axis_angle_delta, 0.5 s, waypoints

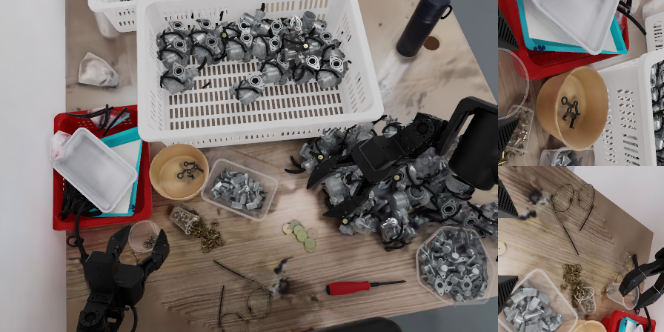R 349 -121 188, -19 67 -72, 96 28 0, 59. L 379 260 89, 76 -28 -59, -34 -94 1, 69. Camera 162 69 999, 33 -7 -94, -21 -98 0

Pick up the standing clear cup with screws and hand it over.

right position: 0.0 0.0 0.0; gripper: 6.0
left position: -2.3 -0.7 5.4; rotation: 0.03 -1.00 0.07 0.9; gripper: 6.2
